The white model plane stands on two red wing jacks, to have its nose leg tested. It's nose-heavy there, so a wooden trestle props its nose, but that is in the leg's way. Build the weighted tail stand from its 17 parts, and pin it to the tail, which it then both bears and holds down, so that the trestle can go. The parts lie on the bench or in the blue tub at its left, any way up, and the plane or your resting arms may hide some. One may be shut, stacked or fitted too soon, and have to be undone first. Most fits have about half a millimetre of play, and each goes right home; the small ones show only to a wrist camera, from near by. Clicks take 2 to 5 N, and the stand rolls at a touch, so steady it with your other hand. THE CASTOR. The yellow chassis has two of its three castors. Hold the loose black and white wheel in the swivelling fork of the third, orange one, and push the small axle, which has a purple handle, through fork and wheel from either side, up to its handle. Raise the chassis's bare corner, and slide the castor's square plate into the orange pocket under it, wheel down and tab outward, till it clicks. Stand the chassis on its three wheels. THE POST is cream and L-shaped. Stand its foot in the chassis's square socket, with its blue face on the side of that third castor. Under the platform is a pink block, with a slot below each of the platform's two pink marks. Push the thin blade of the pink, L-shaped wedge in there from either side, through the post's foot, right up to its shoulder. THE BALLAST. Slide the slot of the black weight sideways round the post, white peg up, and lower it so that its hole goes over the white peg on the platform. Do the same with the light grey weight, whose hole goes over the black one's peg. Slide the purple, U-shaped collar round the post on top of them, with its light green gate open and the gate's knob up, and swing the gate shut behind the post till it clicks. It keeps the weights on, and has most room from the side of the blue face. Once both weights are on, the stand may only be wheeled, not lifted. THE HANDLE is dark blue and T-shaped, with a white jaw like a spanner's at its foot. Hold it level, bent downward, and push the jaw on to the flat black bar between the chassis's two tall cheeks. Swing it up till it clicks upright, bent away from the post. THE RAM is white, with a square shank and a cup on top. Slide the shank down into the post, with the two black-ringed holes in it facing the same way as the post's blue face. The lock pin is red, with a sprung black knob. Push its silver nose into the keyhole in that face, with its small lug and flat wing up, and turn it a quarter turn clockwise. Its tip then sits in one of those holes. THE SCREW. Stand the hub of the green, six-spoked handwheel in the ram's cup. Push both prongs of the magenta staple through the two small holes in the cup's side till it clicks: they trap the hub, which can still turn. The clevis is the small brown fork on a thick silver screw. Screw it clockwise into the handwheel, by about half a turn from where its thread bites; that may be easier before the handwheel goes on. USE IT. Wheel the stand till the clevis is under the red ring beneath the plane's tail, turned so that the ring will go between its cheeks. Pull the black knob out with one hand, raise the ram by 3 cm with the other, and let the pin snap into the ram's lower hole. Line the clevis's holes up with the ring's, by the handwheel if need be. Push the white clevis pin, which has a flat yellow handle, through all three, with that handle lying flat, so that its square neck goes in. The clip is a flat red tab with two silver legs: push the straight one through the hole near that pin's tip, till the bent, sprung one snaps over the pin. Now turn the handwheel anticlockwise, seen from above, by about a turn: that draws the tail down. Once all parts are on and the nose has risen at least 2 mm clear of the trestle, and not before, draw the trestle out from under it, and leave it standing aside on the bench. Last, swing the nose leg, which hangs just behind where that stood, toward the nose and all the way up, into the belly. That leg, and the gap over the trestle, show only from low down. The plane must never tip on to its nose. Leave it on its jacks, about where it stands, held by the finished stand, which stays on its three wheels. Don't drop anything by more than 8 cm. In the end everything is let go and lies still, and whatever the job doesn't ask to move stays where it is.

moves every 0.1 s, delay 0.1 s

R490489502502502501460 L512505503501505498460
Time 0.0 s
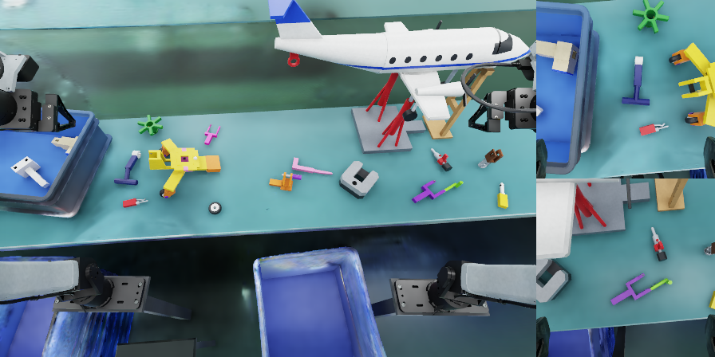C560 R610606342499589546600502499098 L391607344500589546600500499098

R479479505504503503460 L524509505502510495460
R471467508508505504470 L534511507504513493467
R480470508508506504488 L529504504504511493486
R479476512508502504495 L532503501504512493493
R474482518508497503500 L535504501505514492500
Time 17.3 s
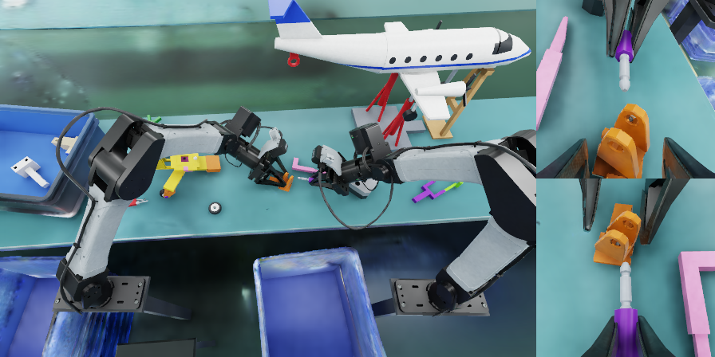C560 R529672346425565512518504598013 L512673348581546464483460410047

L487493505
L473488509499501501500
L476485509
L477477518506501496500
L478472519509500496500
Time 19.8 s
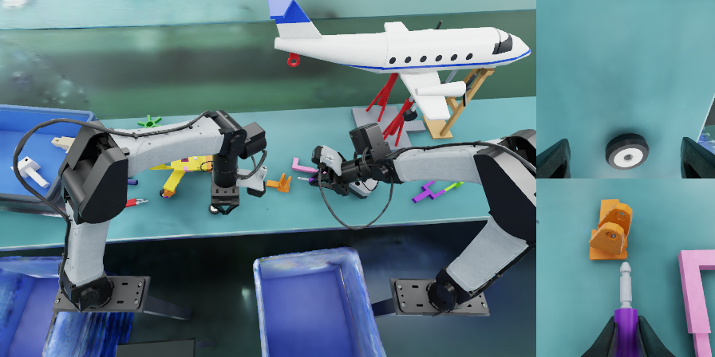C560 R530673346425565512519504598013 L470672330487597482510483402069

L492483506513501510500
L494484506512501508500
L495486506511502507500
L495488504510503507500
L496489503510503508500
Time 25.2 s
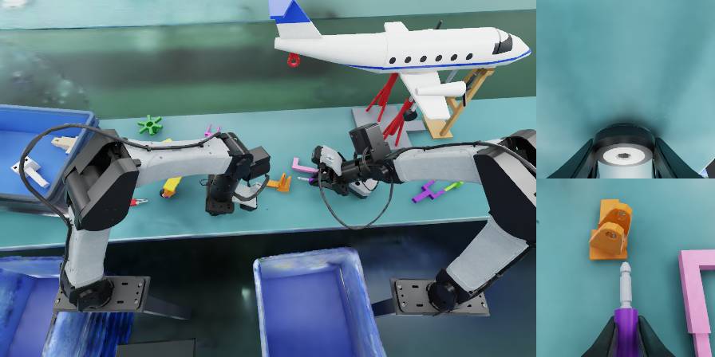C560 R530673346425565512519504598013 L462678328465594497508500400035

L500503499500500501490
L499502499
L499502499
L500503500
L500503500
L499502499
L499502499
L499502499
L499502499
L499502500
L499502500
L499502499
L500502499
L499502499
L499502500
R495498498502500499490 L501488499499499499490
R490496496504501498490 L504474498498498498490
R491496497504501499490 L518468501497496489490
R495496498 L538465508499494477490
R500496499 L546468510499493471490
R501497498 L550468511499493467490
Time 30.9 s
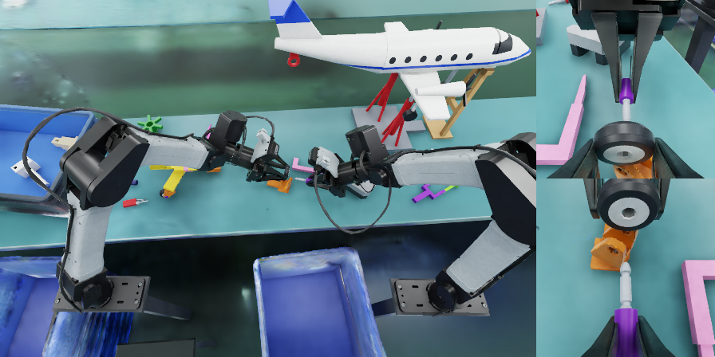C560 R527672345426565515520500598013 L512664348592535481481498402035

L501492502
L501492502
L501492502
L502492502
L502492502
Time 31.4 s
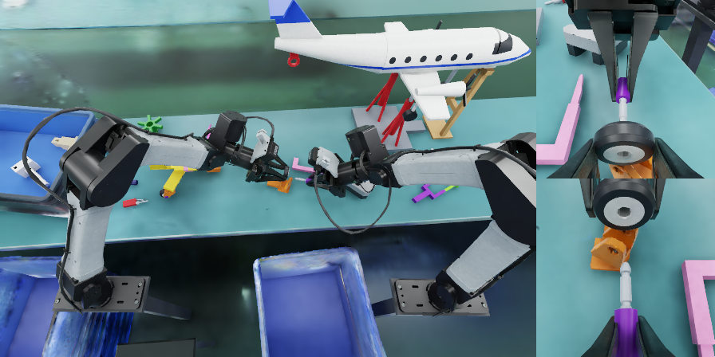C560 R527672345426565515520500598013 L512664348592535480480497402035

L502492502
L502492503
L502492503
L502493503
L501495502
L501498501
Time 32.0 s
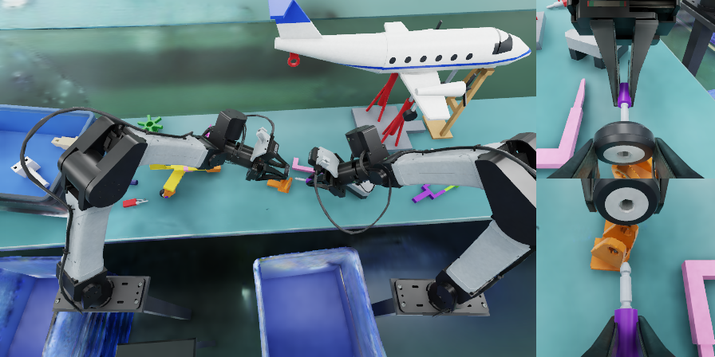C560 R527672345426565515520500598013 L512663348592534480480498402035

hold
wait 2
L498503495501508500490
L496506490502516500490
L497505491504515498490
L498508493505517496490
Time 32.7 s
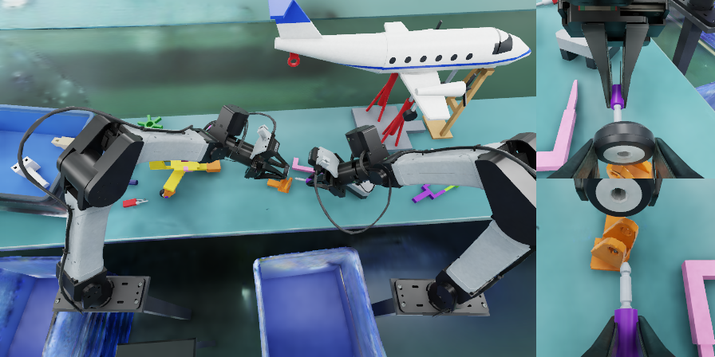C560 R527672345426565515520500598013 L512660348590536474473498404035

L497517491503519498490
L499519493504521497490
L499518495506522494490
L501516497507521493490
L502515499508520491490
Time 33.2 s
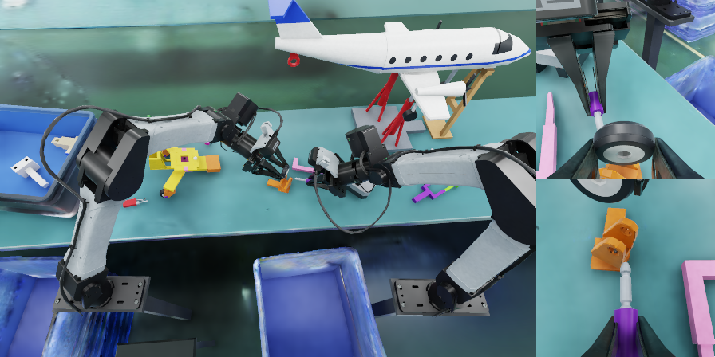C560 R527672345426565515520500598013 L511659346581538455452497412035

L505516501508515490490
L507518503508511490490
L506519503505509493490
L506519502502507495490
L505523500500505496490
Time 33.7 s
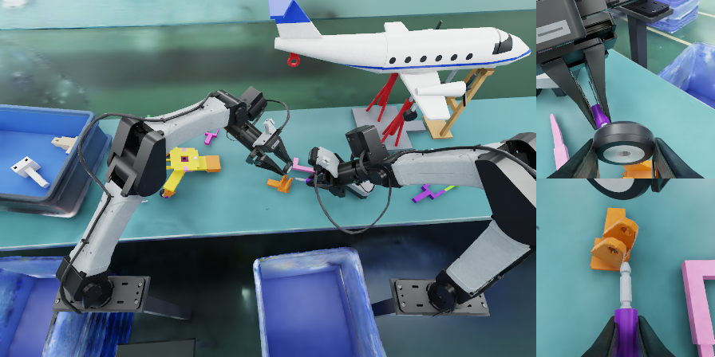C560 R527672345426565515520500598013 L513657348576537446439511422035

L502527497497503498490
L500526495495502500490
L500524495494502501490
L500524495493501502490
L500524496493501502490
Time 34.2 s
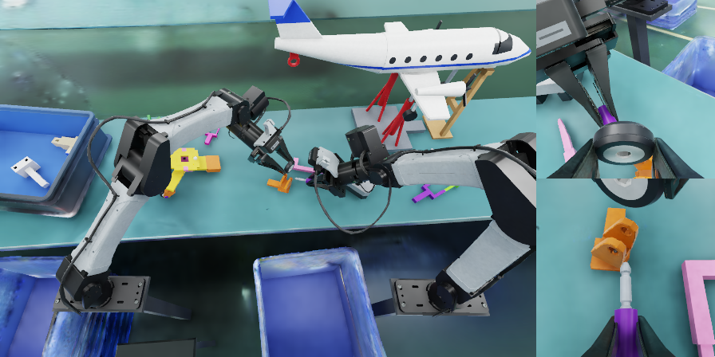C560 R527672345426565515520500598013 L514658348576537446437517424035

L500524495493501502490
L500523495493501502490
L500520495494500502490
L500511497497500501490
L499504497
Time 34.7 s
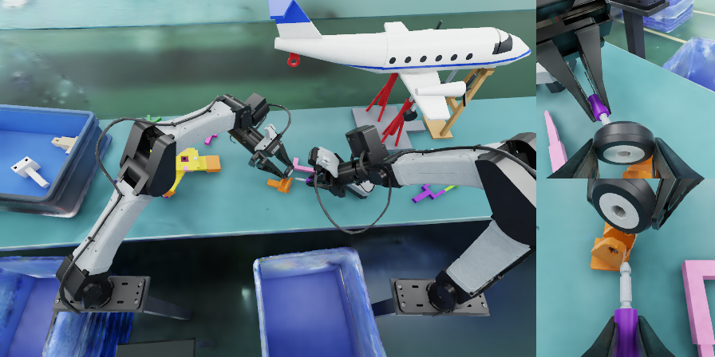C560 R527672345426565515520500598013 L514663348575536444437513424035

L499503497
L499504498
L500502499
hold
hold
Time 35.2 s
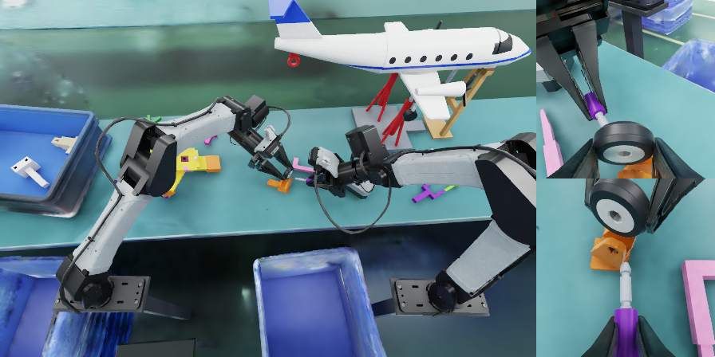C560 R527672345426565515520500598013 L513664347575535443437511423035

hold
L500498501
L500498501
L499499502
L499500503
L499501502
L500501502
L500502502
L501504502
L500505502
L500506502
L500507502
L500507502
L500507502
L500507502
L500507502
L500507502
L500506502
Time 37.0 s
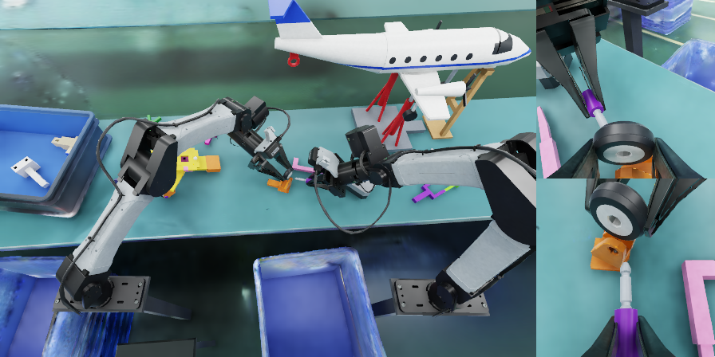C560 R527672345426565515520500598013 L513665347574535443437510423035

L500502502
L501498502
L501497502
L501497502
L500498502
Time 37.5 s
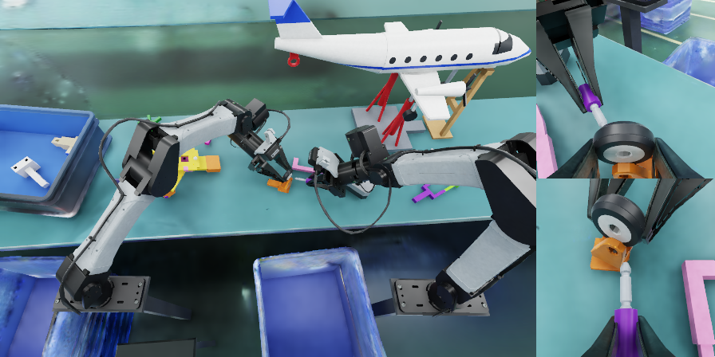C560 R527672345426565515520500598013 L513667347574535443436510423035

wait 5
L500503500499500500490
L500505500
L502507502498498500490
L504508505497496500490
L501509502493492503490
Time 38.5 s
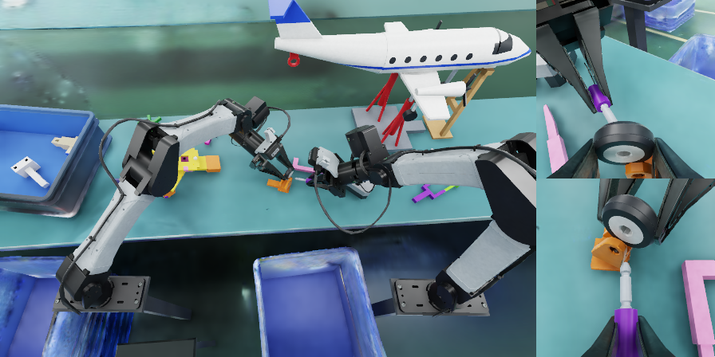C560 R527672345426565515520500598013 L515666349576534445437516424035

L497509498490490507490
L493509495488488512490
L493510494488487514490
L493511494488486515490
L494508493487486514490
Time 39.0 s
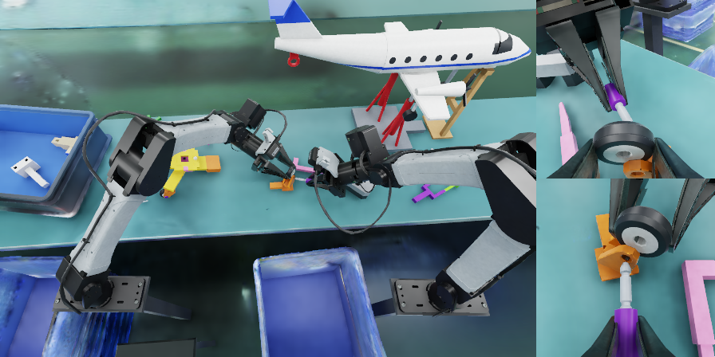C560 R527672345426565515520500598013 L515668350582529451446514417035

R498499500500503500490 L495499494488487511490
R497499501500507500490 L496492494489487509490
R496500497500508499490 L496493494489488508490
R498501496498508499490 L496493494490489508490
R499502497498507499490 L497493494491491507490
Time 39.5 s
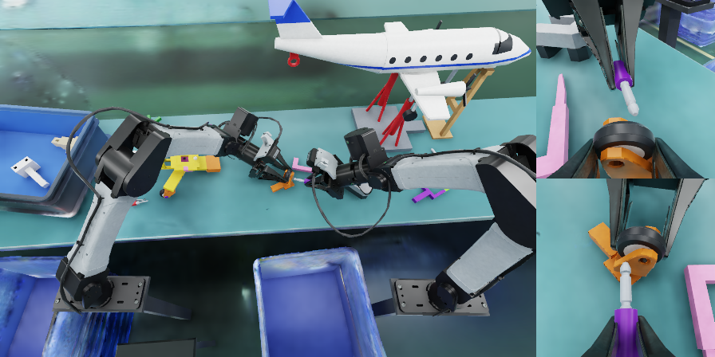C560 R526672344426565517522499598013 L514671350586531460458502409035

R501502500499506499490 L497493495492491506490
R501501501499504499490 L497494496493490505490
R501500502500503499490 L496495494493490506490
R500499502 L496496492492490506490
R500499502 L497498492494493506490
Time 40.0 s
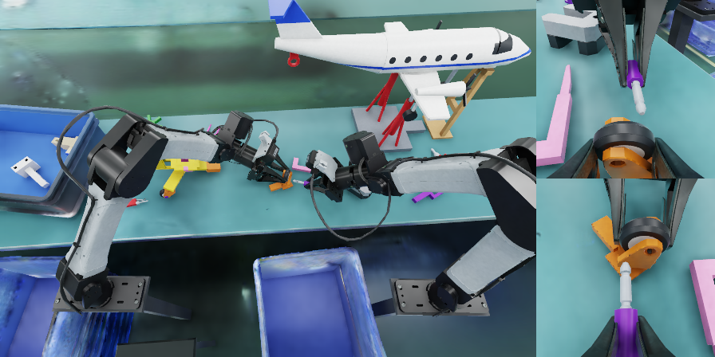C560 R526672343427565519525500597013 L513671350589531467467495406035

R500499502 L498499492495495505490
R500500502 L499499493497497504490
L499499493498497504490
L499499492498497504490
L499499493499498504490
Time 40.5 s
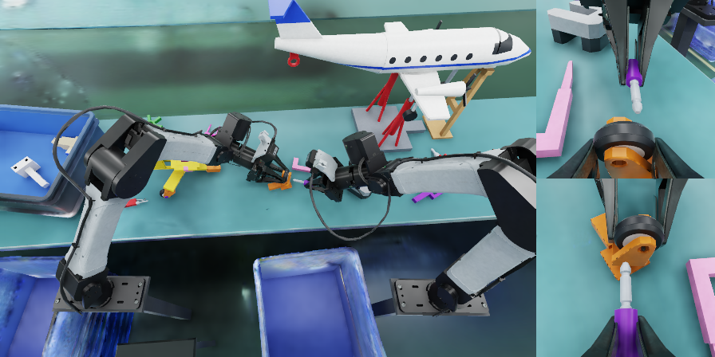C560 R526672344428566520527500596013 L512671350590531469470491405035

L499499492499498504490
L500498494499498503490
L500498496
L500498498
L500499499
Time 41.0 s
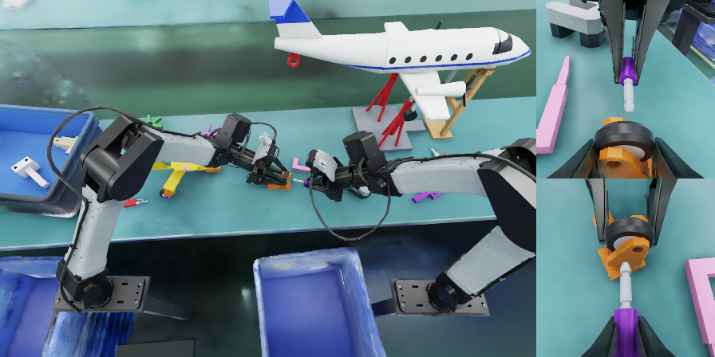C560 R526672344428566521527500596013 L512671348589534471473489404035

L500498499
L500498498
L500499499
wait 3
R501500503 L499498503
R501500506 L499498505500499500490
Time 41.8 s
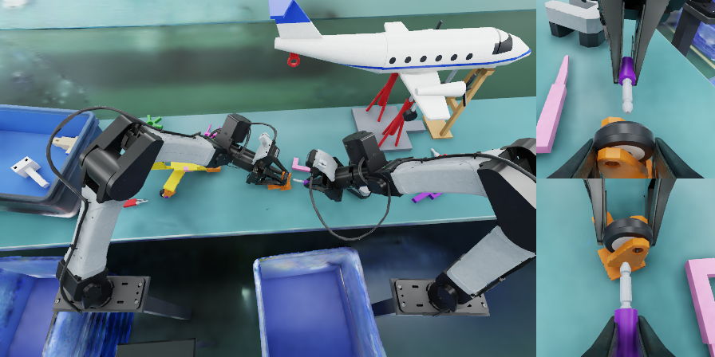C560 R526672344428566521527500596013 L512671348589534471473488404035

R501500508 L500498507
R500500510 L500498509
R499499509 L501497509
R498500509 L501497509
R499501508 L501497509
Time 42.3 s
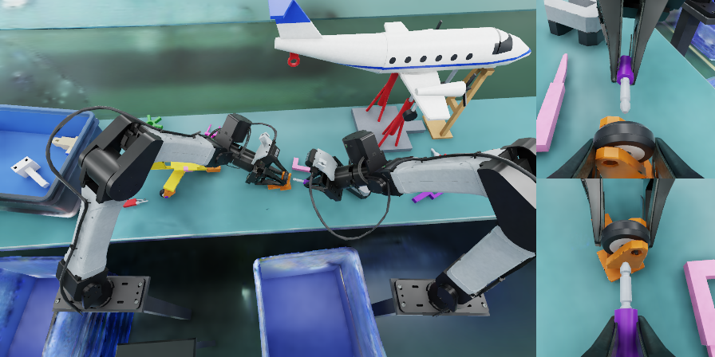C560 R526672344428566521527500596013 L512671348589535470473487405035

R499501507 L501497509
R499501507 L501498509
R499501507 L501497508
R500500506 L502498507
R500500503 L501500505
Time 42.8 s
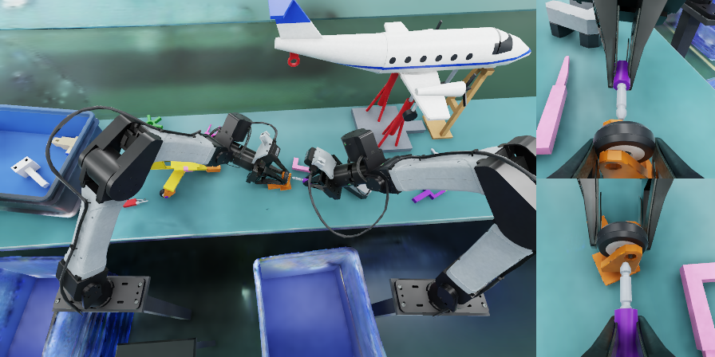C560 R525672346428566521527500596013 L512671348589535470473487405035

L500502504
L499504503
L499504502
L499505500
L499505499
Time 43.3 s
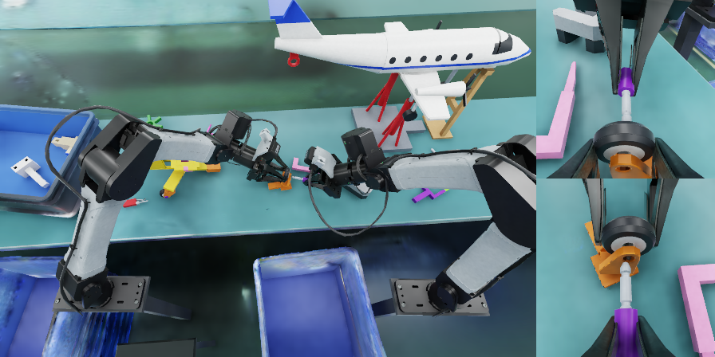C560 R525672346427566520527500596013 L513669350589534471473489404035

L500505499
L500505499
L500503499
hold
hold
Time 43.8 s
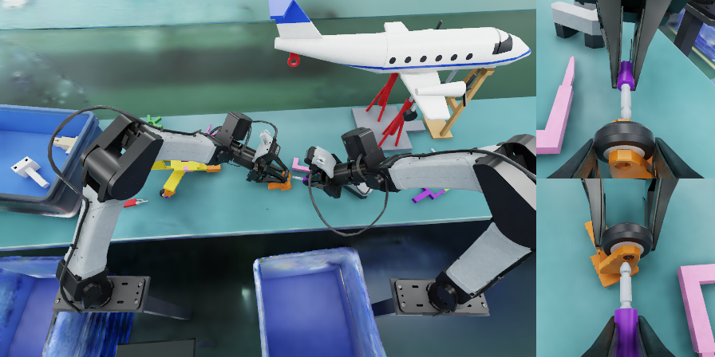C560 R525672346427566520527500596013 L513671350589535471474488404035

hold
hold
R501501501500498500490
R500501502
R500500503
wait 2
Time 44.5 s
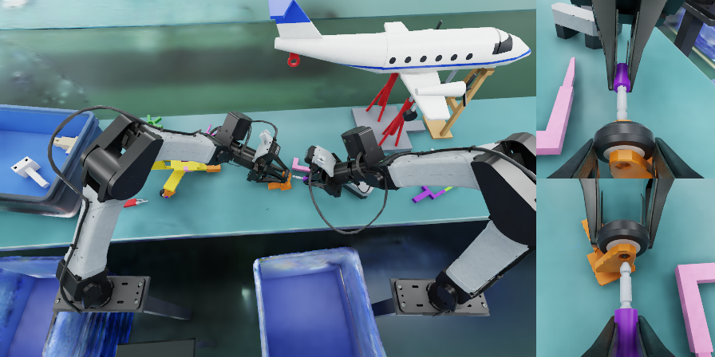C560 R526672347427566519526500597013 L513671350589534471473488404035

hold
hold
hold
R498500499
R497500498
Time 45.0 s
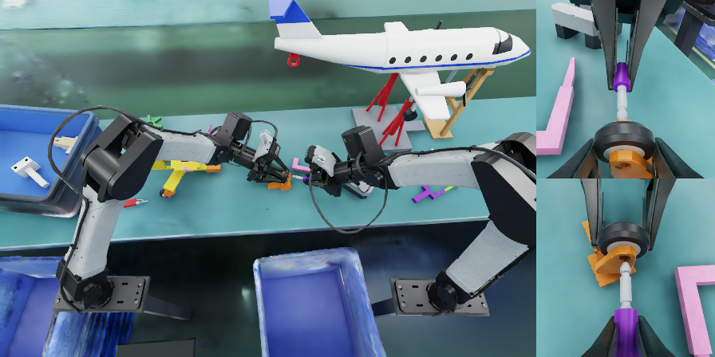C560 R525672347427566519525500597013 L513671350589534471473488404035

R496500498
R496500499
R497500500
R497500500
R496500500
R496499500
R496499500
R495499500
R495500500
R495500500
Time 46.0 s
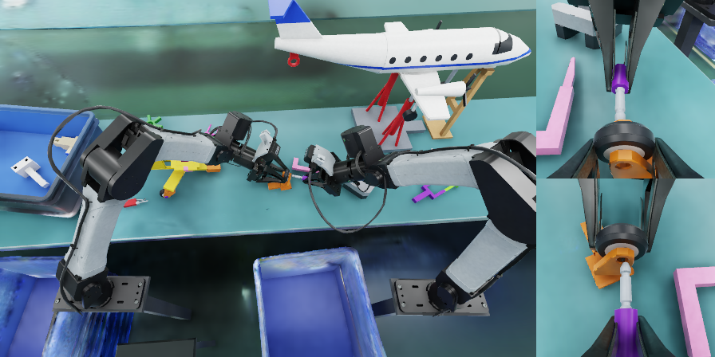C560 R525672347427566519525500597013 L513671350589534471473488404035

R495500499
R494499499
R495499499
R496500500
R497500500
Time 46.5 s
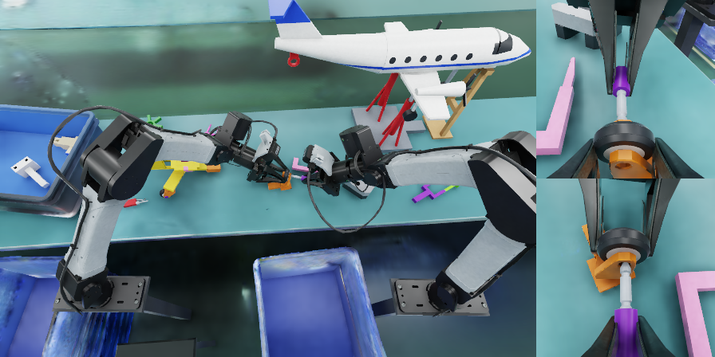C560 R524672347427566518524500597013 L513671350589534471473488404035

R497500500
R497500500
R498500501
hold
hold
hold
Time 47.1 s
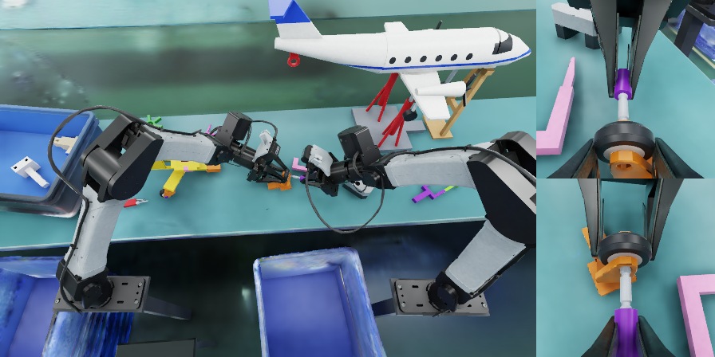C560 R523672347427566519525500597013 L513671350589534471473488404035

hold
R498500500500499500490
R496500501
R494500501
R493500501
R493500501
R493500502
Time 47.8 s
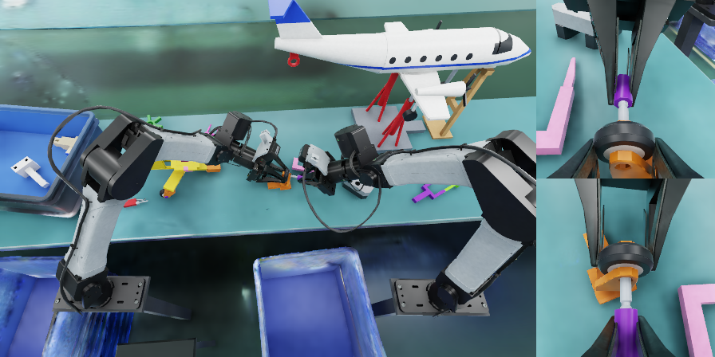C560 R521672348427565519525500597013 L513671350589534471474488404035

R493500502
R493500502 L500500499
R492497502500499501490 L502499497500501499490
R490495503501499502490 L504498495
R489493502502498503490 L504497495500502499490
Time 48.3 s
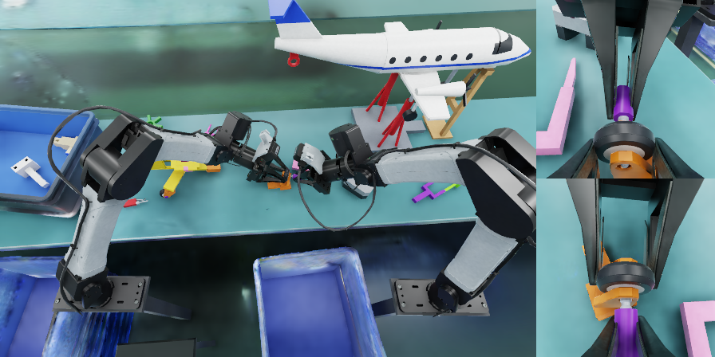C560 R518672349427565518524500597013 L513671350590534471473489404035

R488491503502498504490 L504497495
R485485503504497506490 L508494491501503498490
R482479504506496507490 L511492488501505497490
R482478503506496507490 L512492487501505497490
R483478502505495507490 L513492486501505497490
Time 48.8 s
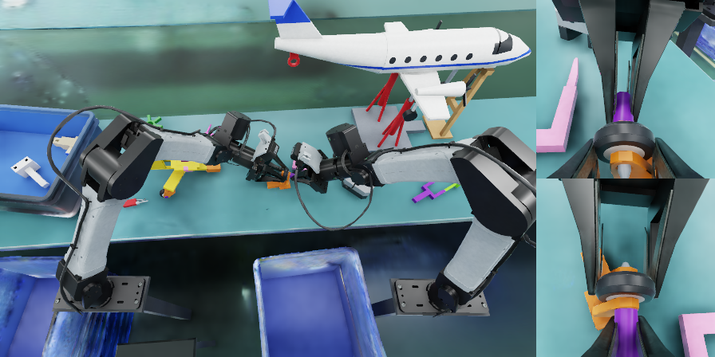C560 R517672350426564520524499597013 L512671350590534472474489404035

R483478501505495507490 L513492486501505497490
R487482501503496506490 L511494487500505498490
R490485500502496505490 L509495489500504498490
R492487500501497504490 L508496491500503499490
R493490500501497503490 L506496492
R495492500500498502490 L505497494499502499490
R497494499 L504498495
R499496499499499501490 L502499496499501500490
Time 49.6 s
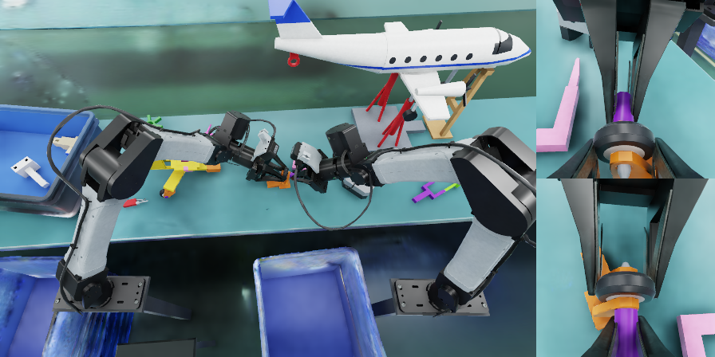C560 R517672350426565520525498597013 L512671351590534472474490404035

R499496499 L502499497
R499496499 L502499496
R499496499 L502499496
R499496499 L502499496
R499496499 L502499496
R499496499 L502499496
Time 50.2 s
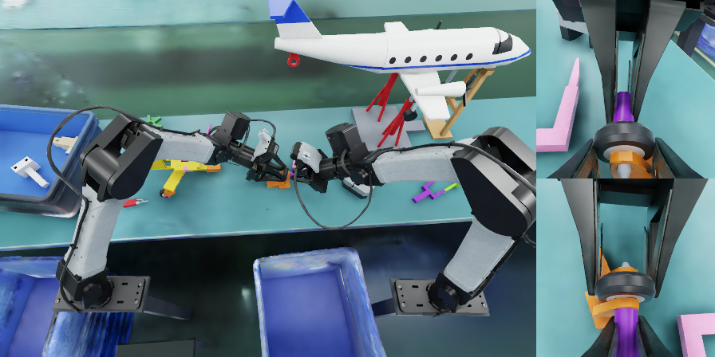C560 R517672350426565520525499597013 L512671351590534472474490404035

R499496499 L502499497
R499497500 L502499497
R499497500 L502499497
R500497500 L502499497
R500497500 L502499498
R499497500 L502499498
R499497500 L502499498
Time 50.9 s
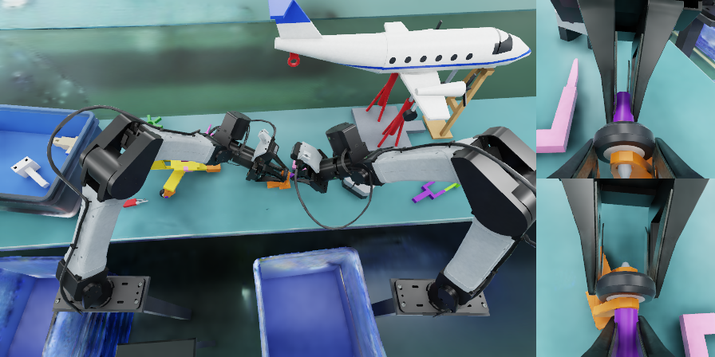C560 R517672349426565519524500597012 L512670350590533471473489404035

R499497501 L502499499
R499497501 L502499499
R499497501 L502499499
R499497501
R499497501
R499497501
R499498501
R499497501
R499497501
R500499500
R500499500500500500490
R500500500500500500514
R500500500500500500511
R500500500500500500507
L499499503
L499499503
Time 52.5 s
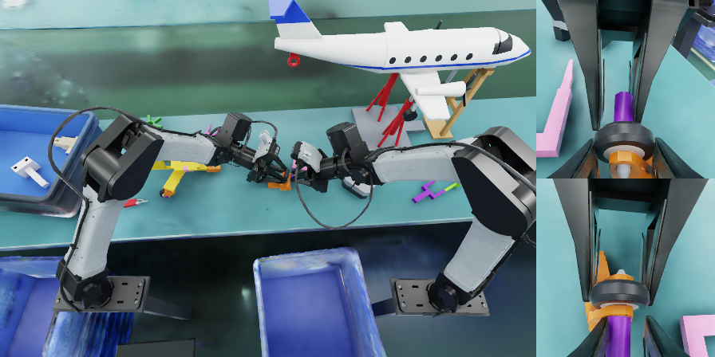C560 R516671349425564518524500597023 L513671349589533470473489404035

L499499503
R501501499500500499521 L499499503
R501501499500500499521 L499499503
R501501499500500499510 L499499504
R502503498 L497500506
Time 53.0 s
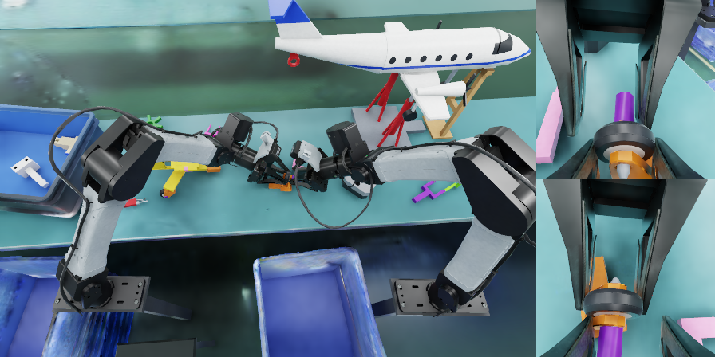C560 R516671350425564518524500597043 L513670348589533469472489405035

R502503498 L497500506
R502503499 L497500506
R502503499 L497501506
R503504499 L498500504
R512497495499500498500 L498501503
R522491491498500498500 L498501503
R528483491 L500498507501491499490
R532483491 L502495510501483498490
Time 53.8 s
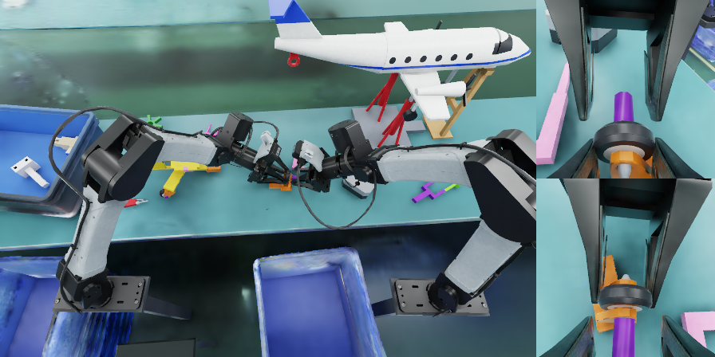C560 R518667348426565517523500597043 L514669349590532471472492404035

R524494493 L498503504496484502490
R517500494499499500500 L494503500492480505490
R513505494498500500500 L495495501495476503490
R513507494 L495496499495472503490
R510508495497500500500 L495497499495470503490
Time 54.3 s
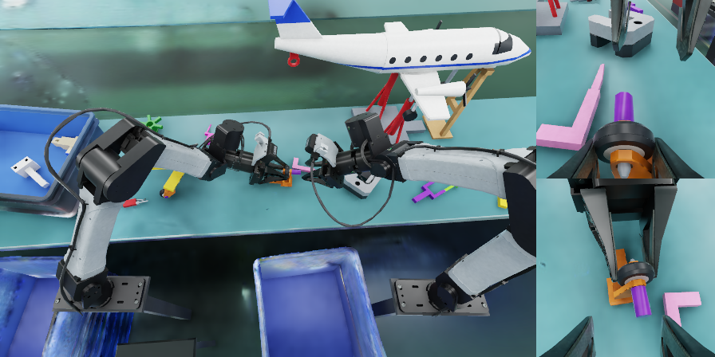C560 R524660347425563520523498597043 L513670352595529492493493400035

R508510495497500499500 L494498501494468503490
R508512494496500499500 L492498503495467503490
R508512494496500499500 L491498504496466502490
R508512494496500499500 L490499504496466502490
R506509496497500499500 L488499504496465502490
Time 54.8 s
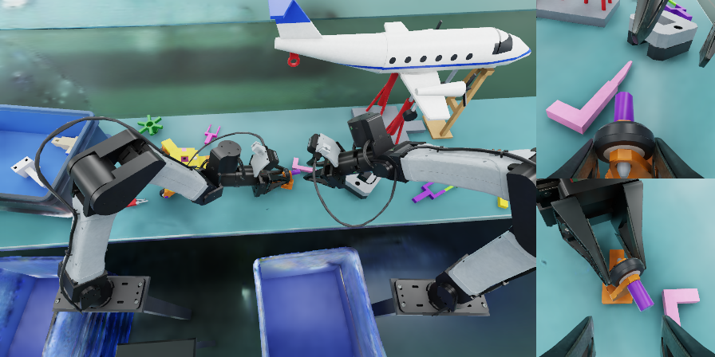C560 R525661347425563519524498597043 L513671350592531523527490404035

R503506498 L486500504497465502490
R501504499 L485500504498466502490
R501503499 L484500504498466501490
R501503499 L482501504499466501490
R501503499 L480502503499466502490
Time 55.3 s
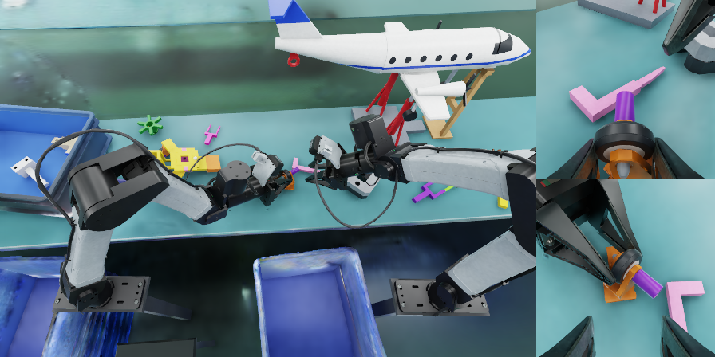C560 R526662346425564518523500597043 L513671350579533552558488420035

R500503500 L479503502499466502490
L479503501499466503490
L483502501499471502490
L485501500500477502490
L488500499501482501490
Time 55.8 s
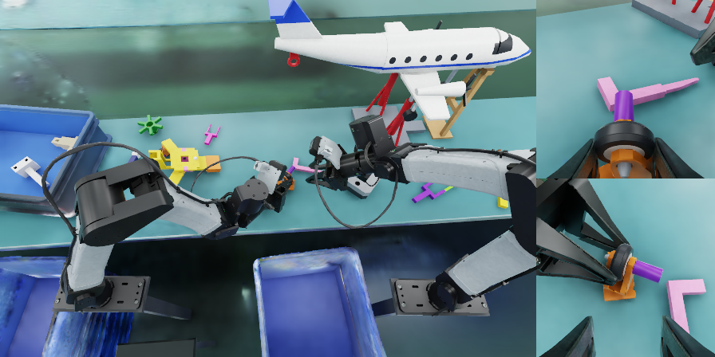C560 R527662346425564518523500597043 L512671348558534574581487443035

L492500499501484501490
L493500500501488501490
L493500500501491501490
L492503501501494502490
L493503500501495502490
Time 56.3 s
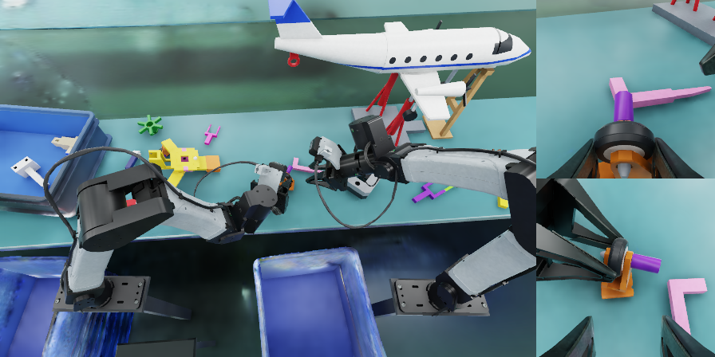C560 R527662346425564518523500597043 L511670348549534580587486453035

L494503500502496502490
L495503500502496502490
L495503499501497502490
L497501499
L498501499
